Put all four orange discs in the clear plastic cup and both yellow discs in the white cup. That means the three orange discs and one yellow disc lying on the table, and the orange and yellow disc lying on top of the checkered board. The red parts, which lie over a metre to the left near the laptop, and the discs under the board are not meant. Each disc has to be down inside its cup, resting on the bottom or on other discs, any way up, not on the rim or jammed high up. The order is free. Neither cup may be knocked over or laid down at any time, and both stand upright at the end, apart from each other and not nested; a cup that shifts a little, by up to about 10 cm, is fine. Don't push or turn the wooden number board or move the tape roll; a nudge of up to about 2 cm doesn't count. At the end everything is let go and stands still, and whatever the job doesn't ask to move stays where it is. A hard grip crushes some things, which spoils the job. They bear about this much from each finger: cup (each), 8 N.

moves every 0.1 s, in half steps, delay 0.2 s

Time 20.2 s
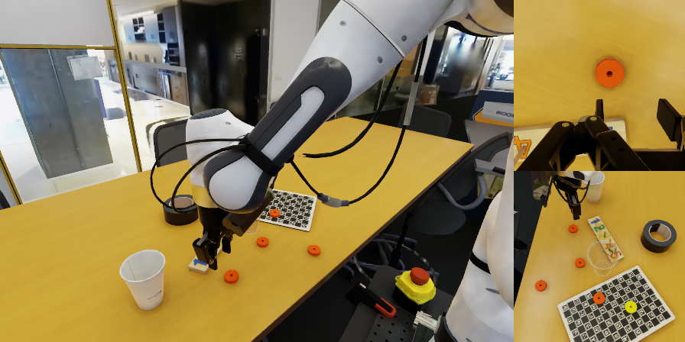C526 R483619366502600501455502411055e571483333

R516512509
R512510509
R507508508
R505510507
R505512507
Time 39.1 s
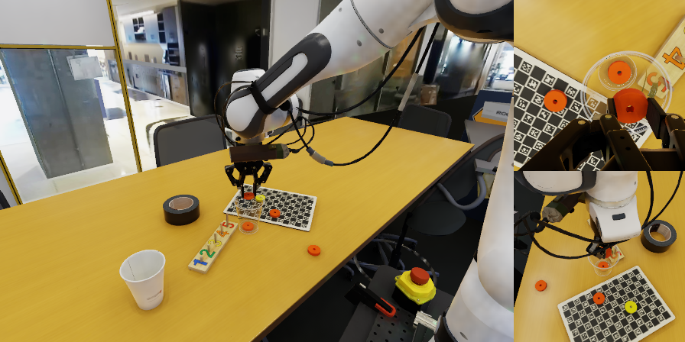C526 R496603418500600500402500479035e574485343

R503496497
R503498497
R503500497
R503502497
R503502497
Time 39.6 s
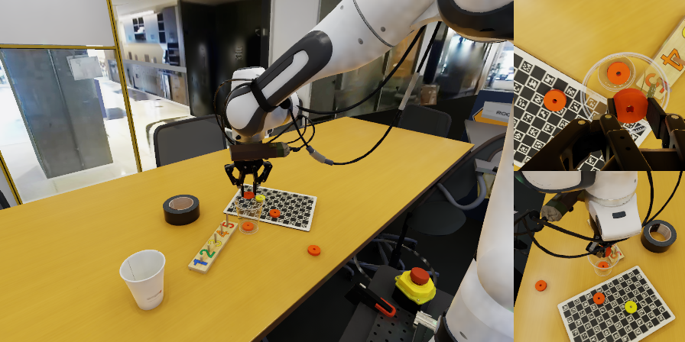C526 R496602418500600500403500478035e574485343

R503502497
R504502499
hold
hold
hold
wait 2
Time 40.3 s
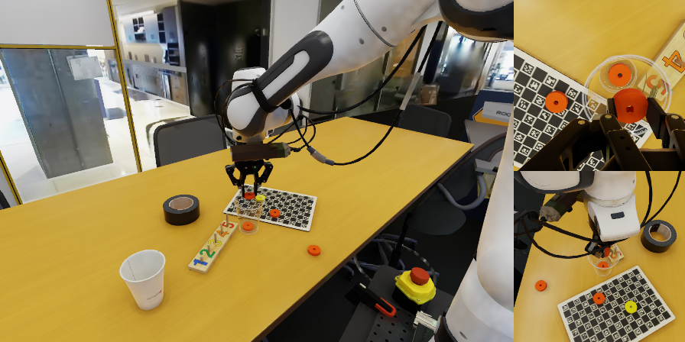C526 R497603417500600500403500478035e574485343

hold
R499516503
R499530503
R497544503
R496554506
R493554509
R491552510
R491544512
R491536512
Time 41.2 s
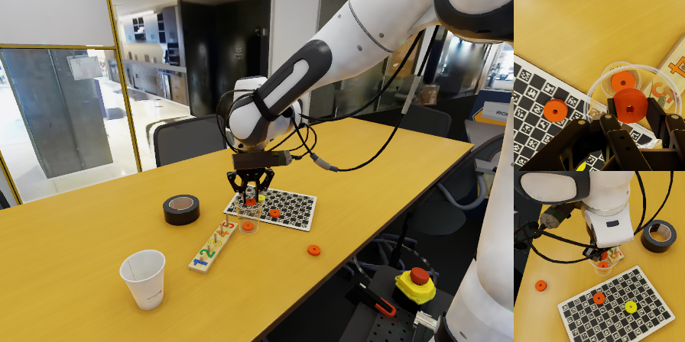C526 R498609416500600499403500478035e573486344

R491526512502500499514
R492520513
R492516513503500501505
R492514513
R492496513502500499492
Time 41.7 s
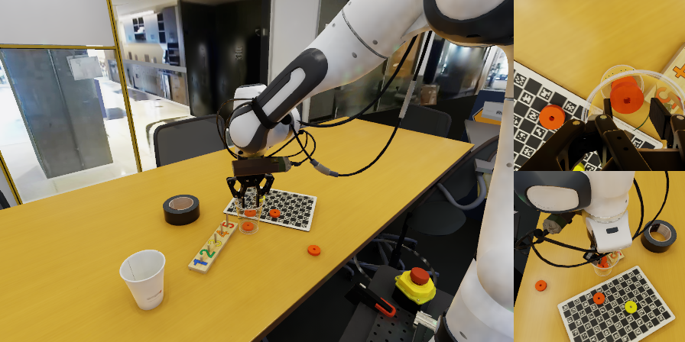C526 R498612416500600499403500478047e572487345

R493476511
R496440512
R501406515
R518390521499508498500
R534388528499514498500
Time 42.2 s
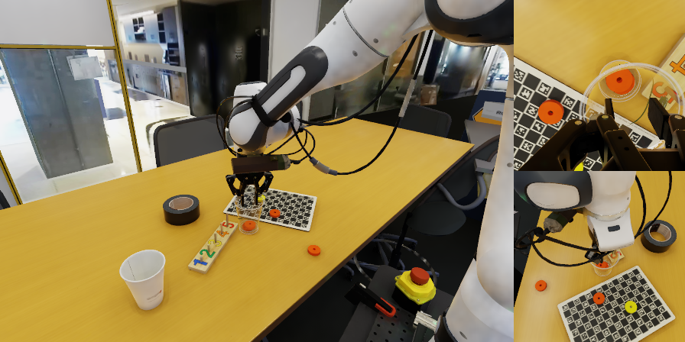C526 R497606418499600500402499478039e574485344

R551418537499518498516
R562448544497522499516
R566488547497524499514
R566514547497526499505
R560538542497526497500
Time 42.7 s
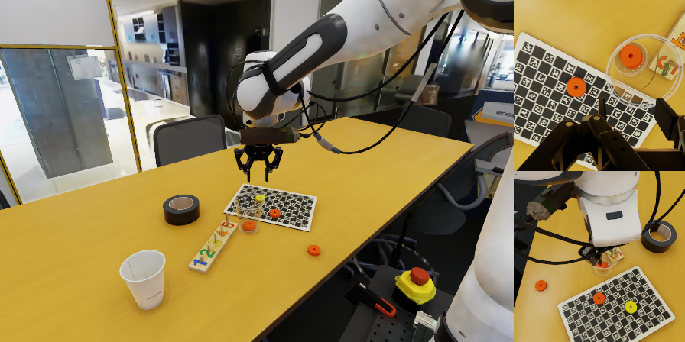C526 R507593426499600501401499488056e579483341

R551554537497526499500
R538570535499528498500
R529582532500528500500
R518588527500524500500
R510584522500520500500
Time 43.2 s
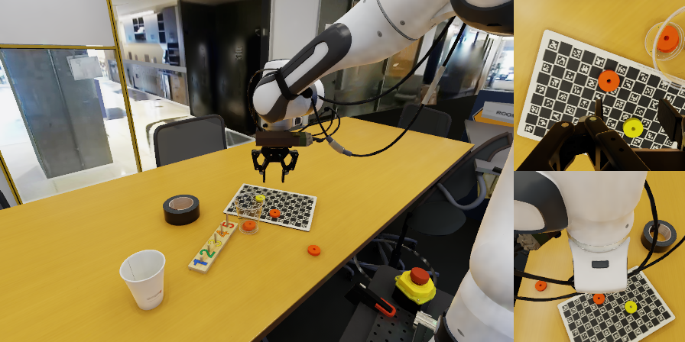C526 R517601431500600500400500501056e579484344

R504568516500516500500
R498556513502512499500
R495548510502510499500
R494542508502508499500
R496538508502506499500
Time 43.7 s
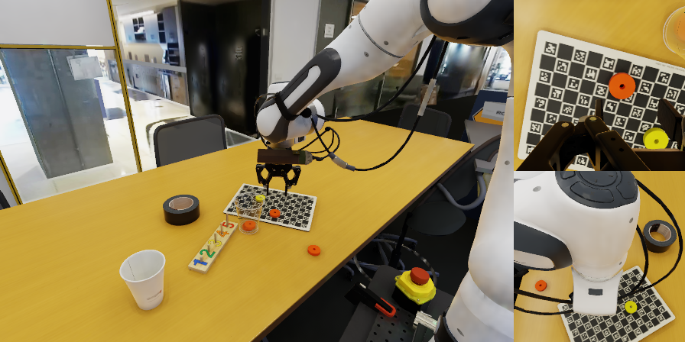C526 R519613433500600499400500507056e576487349

R496532508
R496530508
R496528508
R496528508
R496528508
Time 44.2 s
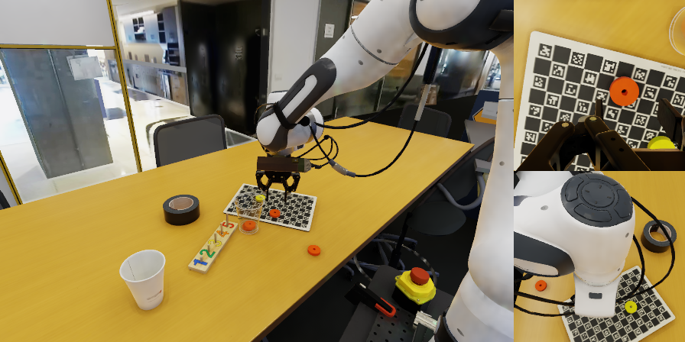C526 R519619433500600500400500508056e575488351

R496522508
R496516508
R494512508
R494508508
R496508506
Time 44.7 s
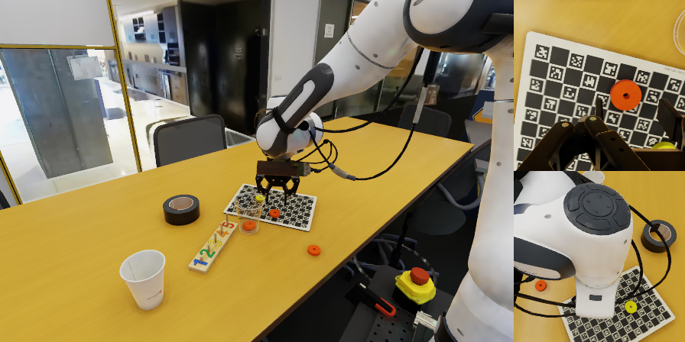C526 R519621433500600500400500509056e574489352

R496506506
R495502504
R495500504
R495498504
R497498503
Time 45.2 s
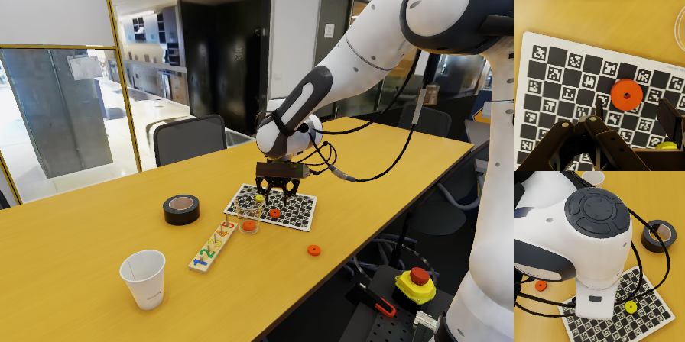C526 R519622434500600500401500510056e573490353

hold
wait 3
R503514497
R504528494
R503540497
R501544497
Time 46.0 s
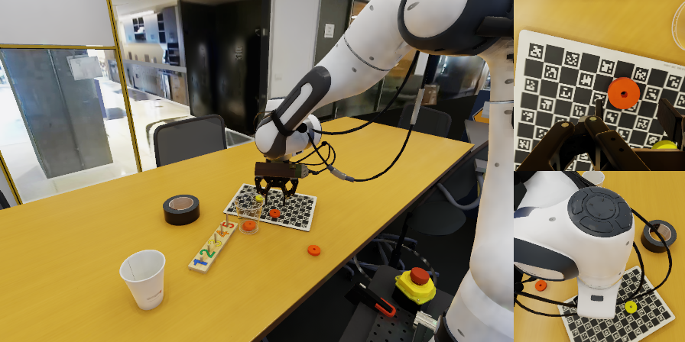C526 R518623434500600500401500510056e572490354

R502538499
R502530499
R500518500
R500508500
hold
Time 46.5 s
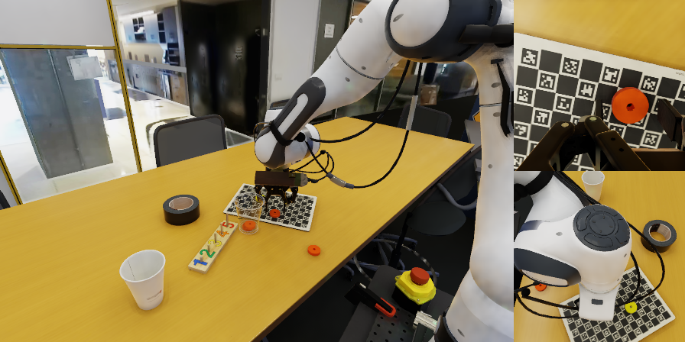C526 R519630434501600499401501510056e570492356

hold
R500500500501500502464
R499502498501500502464
R501502497501500502466
R501502497501500502476
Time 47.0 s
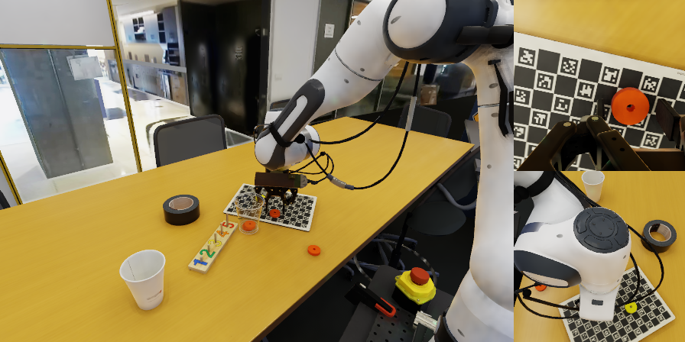C526 R518630434500600500401500510039e570493357

R502502495500500500485
R502502495500500500485
R502482495500500500485
R502462495
R502422495
R504384494
R502354487
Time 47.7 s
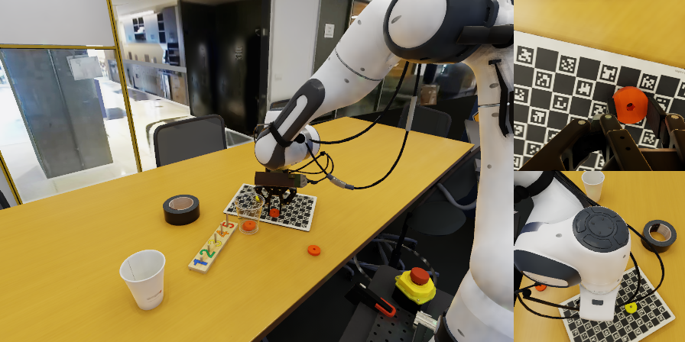C526 R518628435500600501401499510035e571491355

R496336482
R481350471
R469372460
R455410450
R444438446
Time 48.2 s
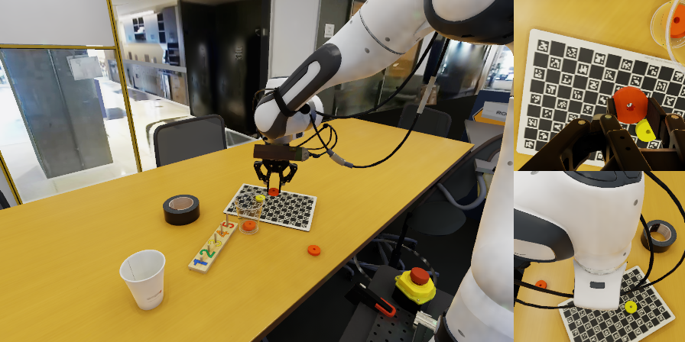C526 R514602432498600502400498510035e577485345

R440466445
R441482449496502495490
R457488462496502495490
R466496472
R474502480
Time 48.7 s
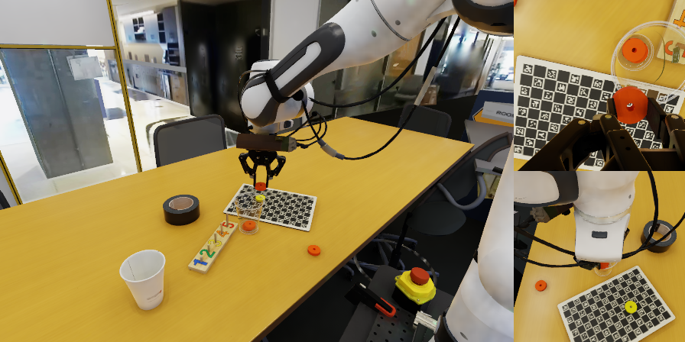C526 R503598422498600501400498510035e578484341

R475506483
R476508485
R477506489
R482500496
R485502499
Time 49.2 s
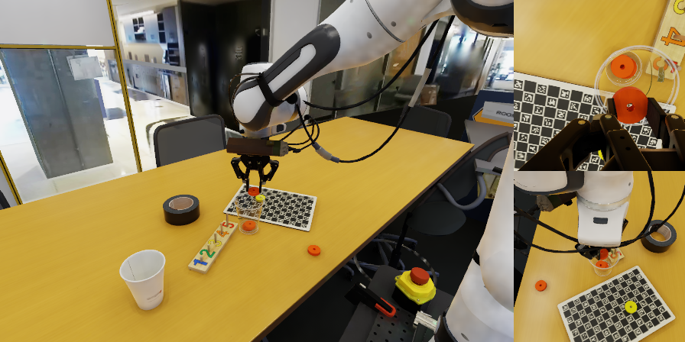C526 R499601418498600499400499510035e576484341

R486504503
R484508504
R482510502
R484508504
R487502505
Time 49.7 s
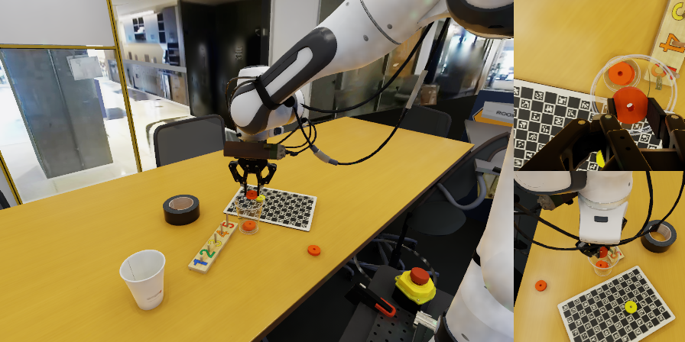C526 R498603417499600499401499510035e575484341

R489498506
R490494508
R490494508
R492494507
R496496506
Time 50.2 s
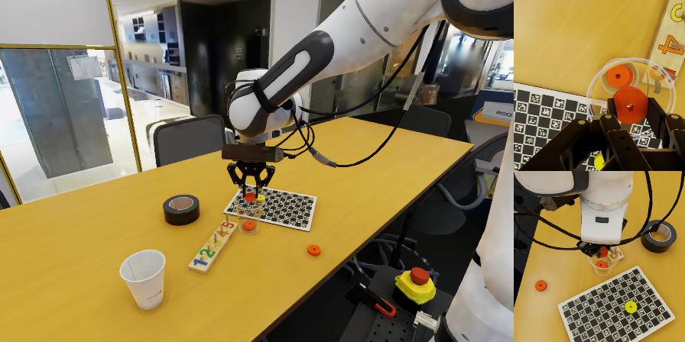C526 R497603417499600499401499510035e574485342

R502500506
R506500504
R507500502
R506498500
R504498499
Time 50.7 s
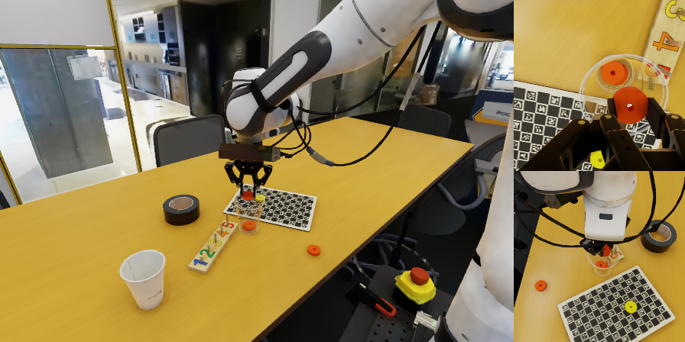C526 R496603418499600500401499511035e574485343

R501498497
hold
hold
hold
hold
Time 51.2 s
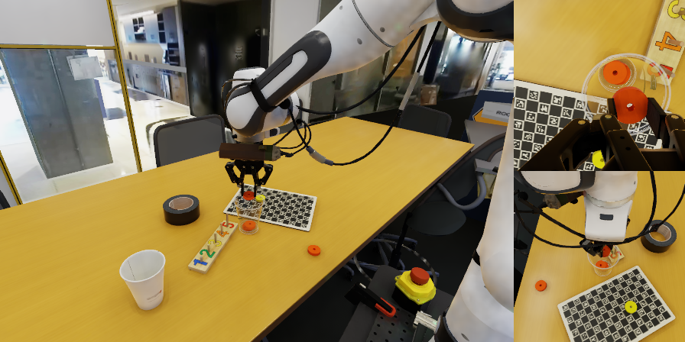C526 R497603417500600499401500511035e573486343

hold
R502514499
R500528500
R500542500
R501552502
R497552503
R497550503
R499540503
R499530503
